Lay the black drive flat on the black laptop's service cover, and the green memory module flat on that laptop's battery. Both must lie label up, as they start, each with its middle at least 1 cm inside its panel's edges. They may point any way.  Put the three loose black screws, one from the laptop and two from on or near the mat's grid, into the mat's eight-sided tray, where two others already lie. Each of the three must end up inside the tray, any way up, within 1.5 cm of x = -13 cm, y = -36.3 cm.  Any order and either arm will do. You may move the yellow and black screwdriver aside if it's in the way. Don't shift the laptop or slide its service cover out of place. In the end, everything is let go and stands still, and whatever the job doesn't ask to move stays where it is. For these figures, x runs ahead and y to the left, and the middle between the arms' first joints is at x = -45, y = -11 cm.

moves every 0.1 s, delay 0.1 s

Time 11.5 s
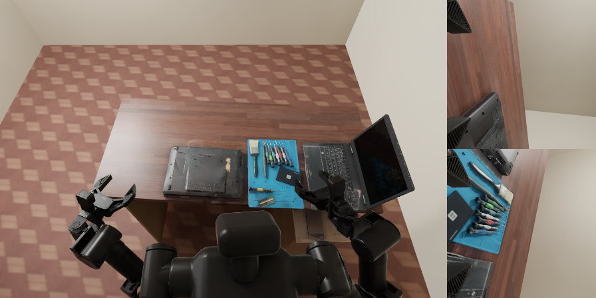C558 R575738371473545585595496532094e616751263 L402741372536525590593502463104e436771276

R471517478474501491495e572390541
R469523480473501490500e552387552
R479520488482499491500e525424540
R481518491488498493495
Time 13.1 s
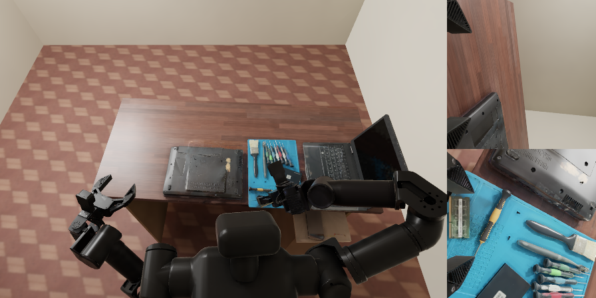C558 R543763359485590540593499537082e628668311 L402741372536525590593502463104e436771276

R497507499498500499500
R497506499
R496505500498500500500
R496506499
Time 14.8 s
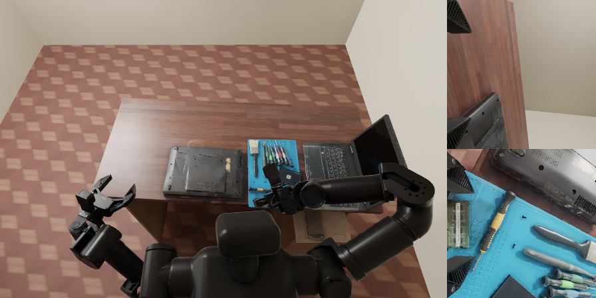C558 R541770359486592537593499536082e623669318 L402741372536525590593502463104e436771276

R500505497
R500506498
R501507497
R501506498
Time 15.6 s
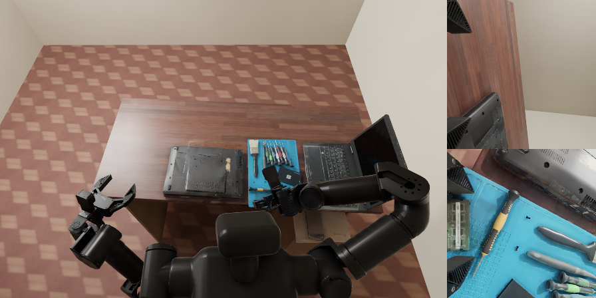C558 R541773359486592537593499536082e623670319 L402741372536525590593502463104e436771276

R500500500500500500500
R500500500
hold
hold
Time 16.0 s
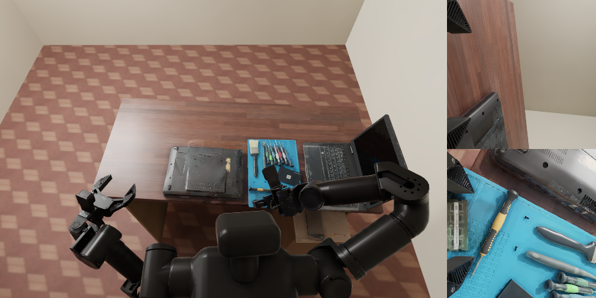C558 R541773359486592538593499536082e623670319 L402741372536525590593502463104e436771276

R500498500500500500493
R500495500500500500493
R500496500500500500460
R500497501501500500460
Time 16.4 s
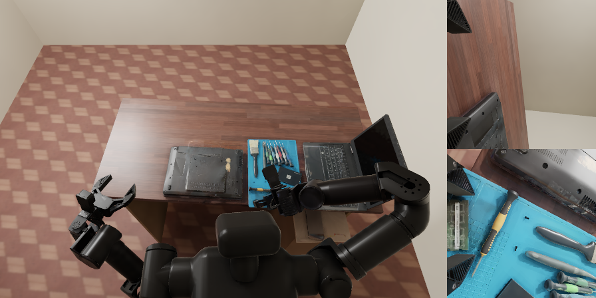C558 R540772359486592537593499536073e623670319 L402741372536525590593502463104e436771276

R501500500500500500460
R501501499500500500460
R501501499500500500460
R501501499500500500460
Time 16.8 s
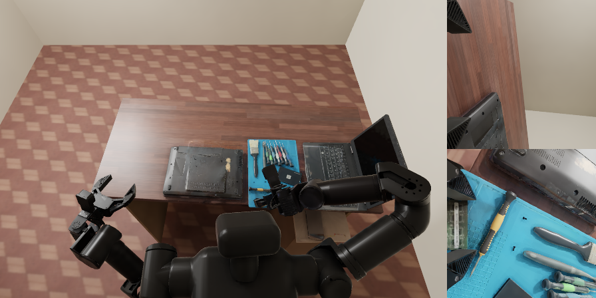C558 R540772359486591538593499537066e623669318 L402741372536525590593502463104e436771276

R501486499
R501471499
R498474505
R498488506
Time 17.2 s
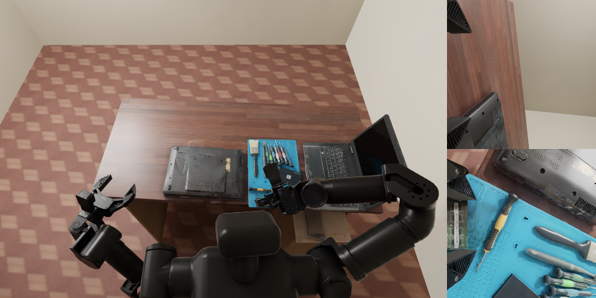C558 R541766358486592536593499536066e624667316 L402741372536525590593502463104e436771276

R499497502
R499498502
R499498502
R499498502
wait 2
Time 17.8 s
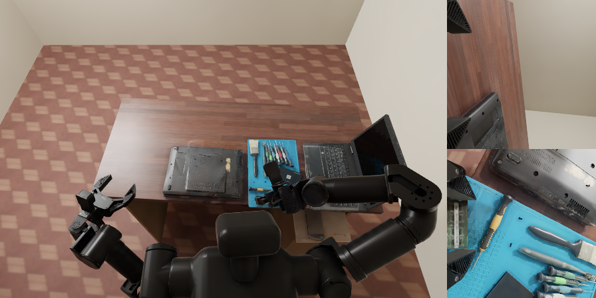C558 R541765359486592538593499537066e623666316 L402741372536525590593502463104e436771276

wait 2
R487489513
R473478526500501500490
R469479532501502500490
R472487528501503500490
R474492525500504500490
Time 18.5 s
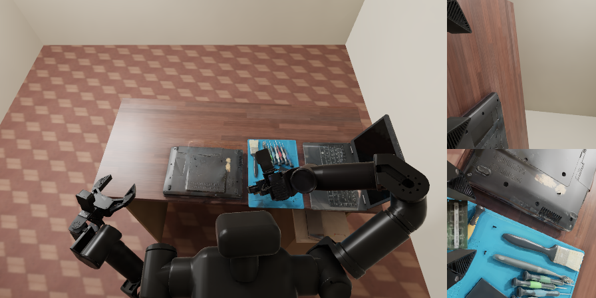C558 R532758369487592538594499534066e614660322 L402741372536525590593502463104e436771276

R484496515
R484499516500503500490
R478501520499505500490
R473500525500506500490e472508523
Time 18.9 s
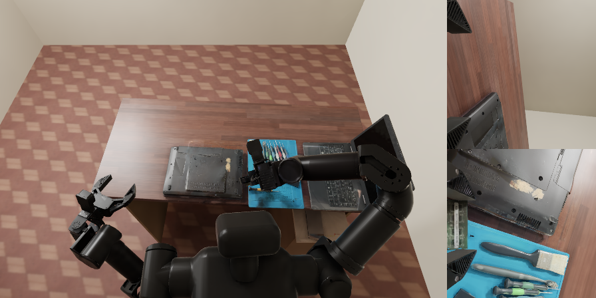C558 R524756377489592538596500529066e605658328 L402741372536525590593502463104e436771276

R482501516500504500490e484512516
R481503514499504500490
R478502520499505500490
R473501525500506500490
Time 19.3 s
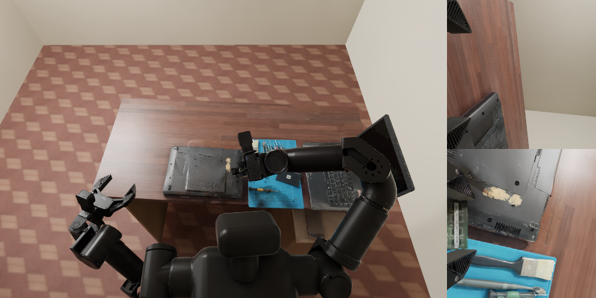C558 R516756385492592539598499522066e596661335 L402741372536525590593502463104e436771276

R482502517500504500490e485518515
R481502516499504500490e487523516
R477503519498506501490
R472502523499506501490
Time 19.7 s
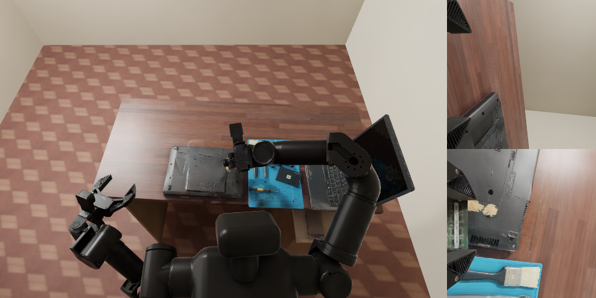C558 R509755394495592539599499514066e588666341 L402741372536525590593502463104e436771276

R482502515500503500490e484521512
R482502516500504500490e484526512
R476504519498506501490
R471503523499506500490
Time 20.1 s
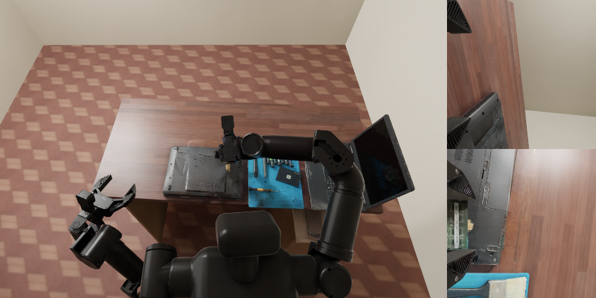C558 R501755403498592540600499507066e579673346 L402741372536525590593502463104e436771276

R481502515499504500490e479522507
R484504513499503500490e483527507
R482508514498504502490
R481507514499504501490
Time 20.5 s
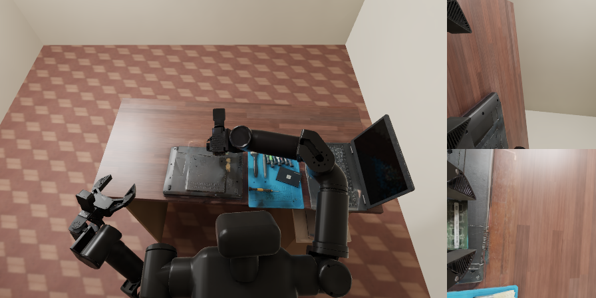C558 R493756411501592539600499501066e569680349 L402741372536525590593502463104e436771276

R485506511500503500490
R490504507e487520502
R494508504499501500490e494523503
R494512500498502502490
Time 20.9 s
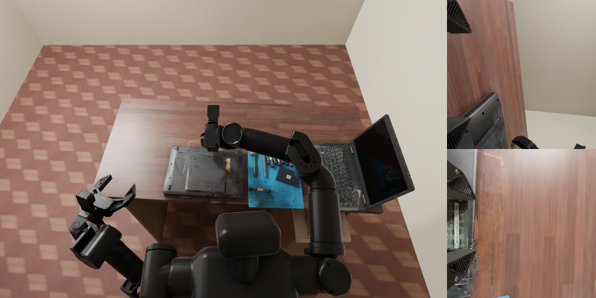C558 R489757416502592540600499497066e562685350 L402741372536525590593502463104e436771276

R495511500
R496509500
R497509501
R498509501
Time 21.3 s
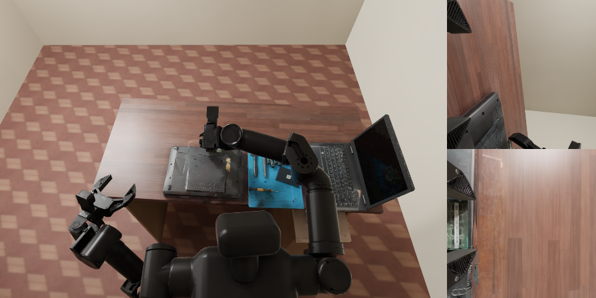C558 R487760417502592539600500496066e560689350 L402741372536525590593502463104e436771276

R498508501499501499490e496512500
R499507500e496512500
R497506498499500501514
R499503499500500501511
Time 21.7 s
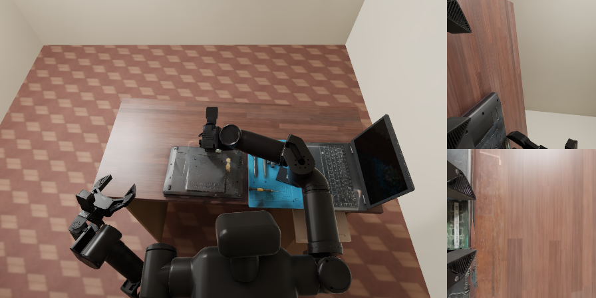C558 R487762418503592539600499495067e558692350 L402741372536525590593502463104e436771276

R499501499500500500509
hold
hold
hold
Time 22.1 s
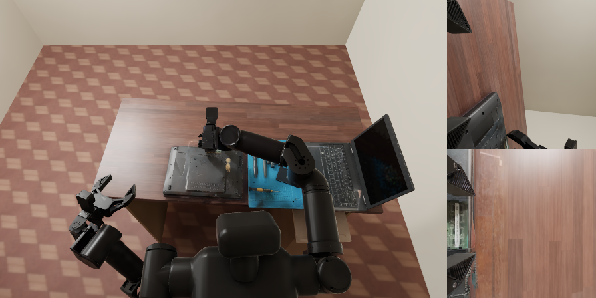C558 R486763417503592539600499495076e559692350 L402741372536525590593502463104e436771276

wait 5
R502493498499494500500
R503484497499487500500
R506482500500484501491
R506486499500483501491
R507491498500482500487
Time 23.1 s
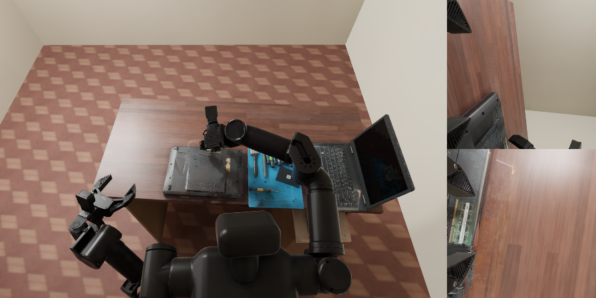C558 R487759415495593537599499515072e562689350 L402741372536525590593502463104e436771276

R507492499500482500492
R508493499499482500490
R508494499499482500493
R508494499500483500490
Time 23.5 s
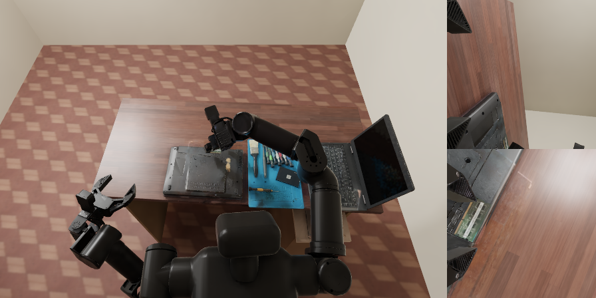C558 R489757413485593533591500542060e565685350 L402741372536525590593502463104e436771276

R507494499500483500493
R506493498499482500490
R505493497499482500493
R504493496500482499490
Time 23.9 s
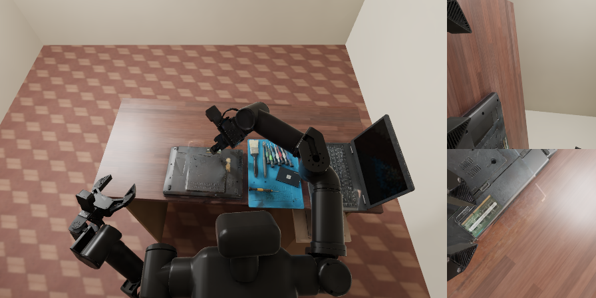C558 R492756412478594526576500565050e565682349 L402741372536525590593502463104e436771276

R504494495500481499492
R504495495499481499490
R506495495499481499493
R508497495499482497490
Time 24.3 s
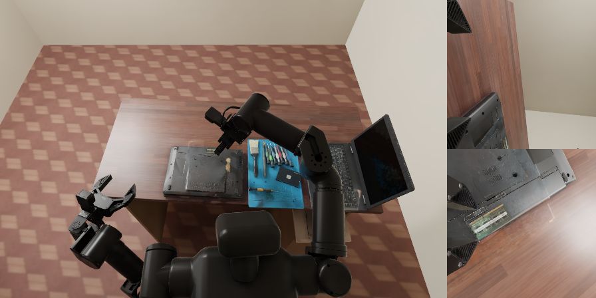C558 R494755410472594518555500584039e566678349 L402741372536525590593502463104e436771276

R508497495499482497493
R508497494499481496490
R510498494499482495493
R511499495500482495490
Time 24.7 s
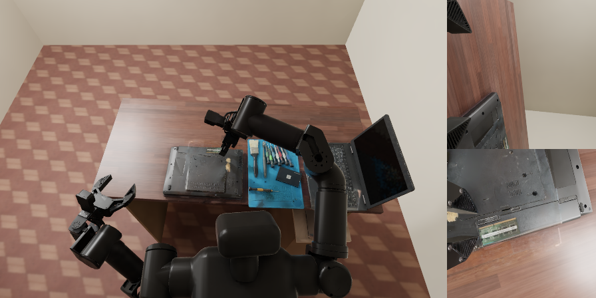C558 R496754407473596508530501595029e566674347 L402741372536525590593502463104e436771276

R510499494500482494493
R511500494500483493491
R510500494501483492493e500497499
R510500493501484491491e500499500
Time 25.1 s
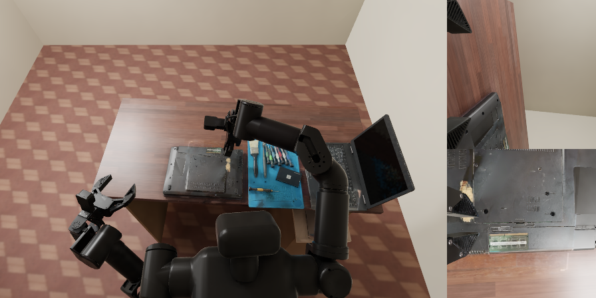C558 R501754405481598501504499600019e566671346 L402741372536525590593502463104e436771276

R506501491500487493494
R506501493500490494500
R506500495501492495495
R506500496501493495500
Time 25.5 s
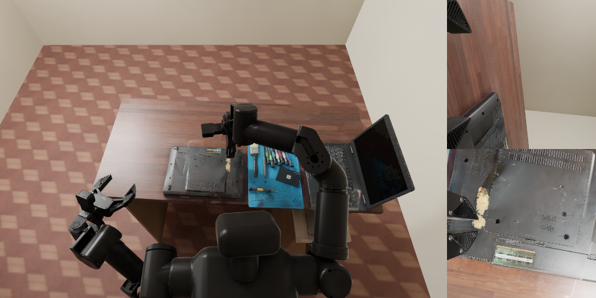C558 R503755402491600499487500599012e566670346 L402741372536525590593502463104e436771276

R505500496501493495500
R505500496501493494500e500503501
R504500496501494495500e502505502
R499502495
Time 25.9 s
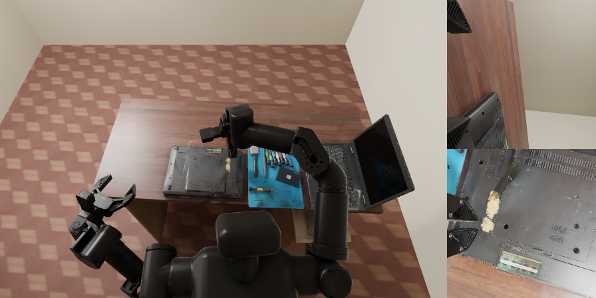C558 R506755401500600500477499597008e565669346 L402741372536525590593502463104e436771276

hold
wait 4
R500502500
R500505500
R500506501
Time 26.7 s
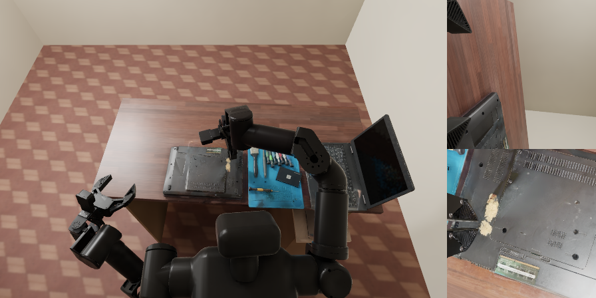C558 R506756400500600500476500597008e565670346 L402741372536525590593502463104e436771276

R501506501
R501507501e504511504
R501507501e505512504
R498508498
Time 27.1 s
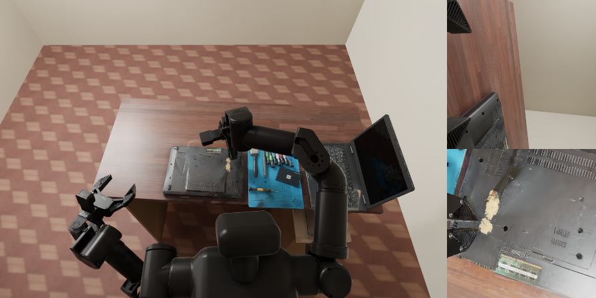C558 R506758400500600501475499597008e566673347 L402741372536525590593502463104e436771276

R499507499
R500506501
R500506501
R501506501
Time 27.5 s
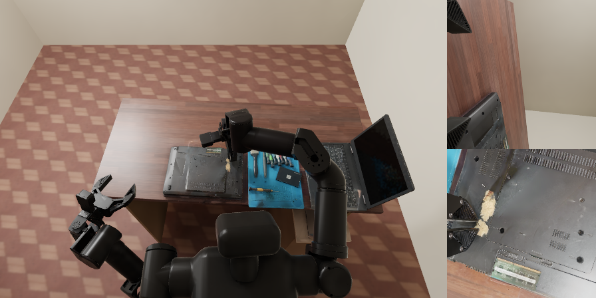C558 R506761400500600500475500597008e567675348 L402741372536525590593502463104e436771276

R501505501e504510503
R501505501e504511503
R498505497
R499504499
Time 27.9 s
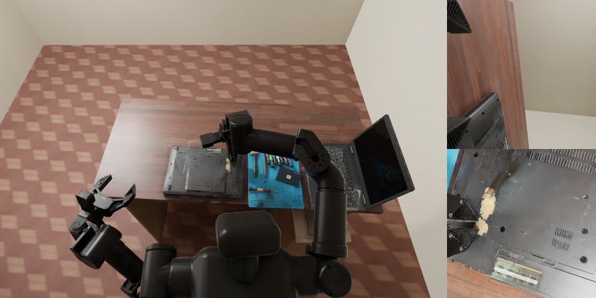C558 R506762400500600500475500597008e567678348 L402741372536525590593502463104e436771276

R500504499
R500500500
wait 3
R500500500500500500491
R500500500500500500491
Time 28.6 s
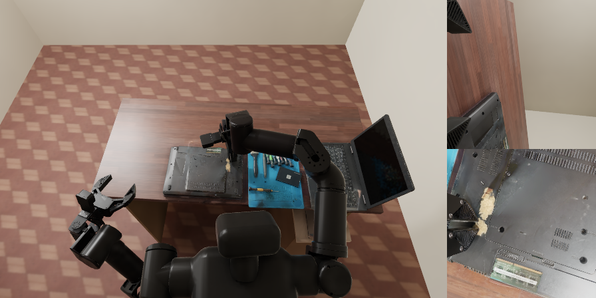C558 R506762400500600500475500597006e567678349 L402741372536525590593502463104e436771276

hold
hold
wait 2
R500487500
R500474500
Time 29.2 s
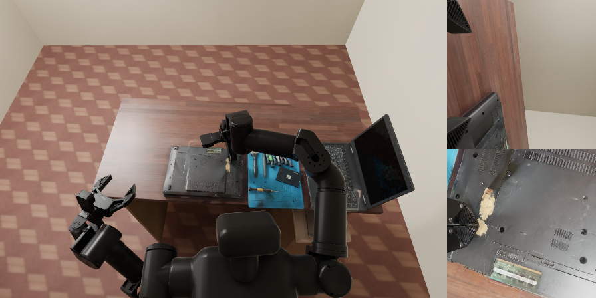C558 R506762400500600500475500597000e567678348 L402741372536525590593502463104e436771276

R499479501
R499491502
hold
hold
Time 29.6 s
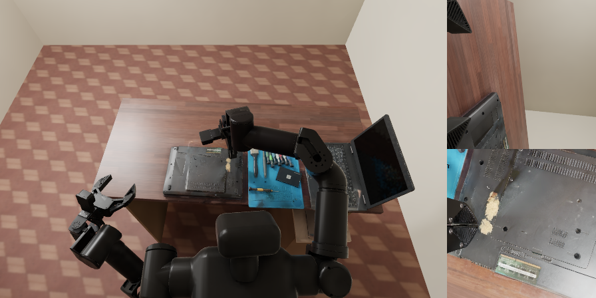C558 R506756400500600500475500597000e567675348 L402741372536525590593502463104e436771276

R500499495500508500514
R500499490500515500506
R497499486500516500505
R497499485500517501500
R497499485500517501500
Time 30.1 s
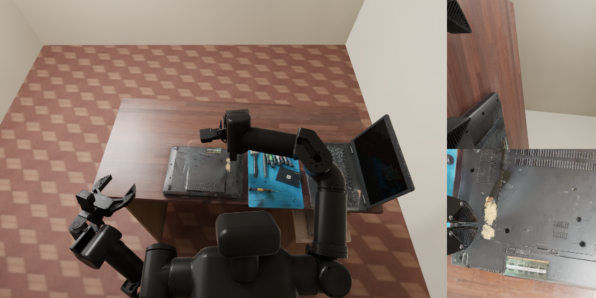C558 R507756397500600501497499600004e566675348 L402741372536525590593502463104e436771276

R497499485499517501500
R496500485499516500500
R496499486500517501500
R495500490499510501500
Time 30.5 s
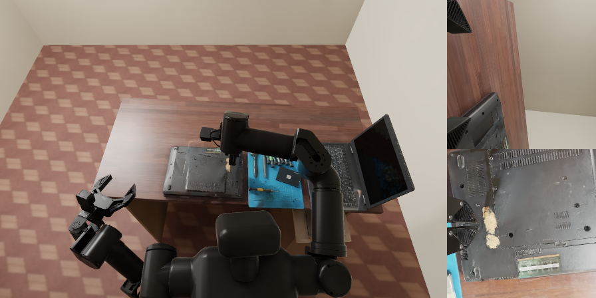C558 R507756391501600500522499597004e564677348 L402741372536525590593502463104e436771276

R498496497500509500505
R500498493501510500505
R502496497502511500500
R502497501501507500500
